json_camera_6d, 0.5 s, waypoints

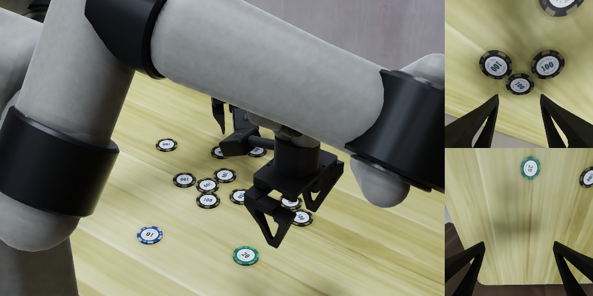R 94 97 967, 1 83 56, 62 -44 65, 89. L 30 -39 1340, -1 73 69, -100 4 -7, 54. Camera 768, 0 -82 -57
{"right": {"position": [0.094, 0.097, 0.967], "rotation": [-0.787, -0.335, 0.518, 0.616, -0.445, 0.650], "gripper": 0.089}, "left": {"position": [0.030, -0.039, 1.340], "rotation": [0.078, 0.684, -0.725, -0.997, 0.044, -0.066], "gripper": 0.054}}

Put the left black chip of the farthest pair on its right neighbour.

{"right": {"position": [0.094, 0.099, 0.965], "rotation": [-0.787, -0.335, 0.518, 0.616, -0.446, 0.649], "gripper": 0.089}, "left": {"position": [0.030, -0.021, 1.350], "rotation": [0.067, 0.683, -0.727, -0.998, 0.039, -0.056], "gripper": 0.053}}
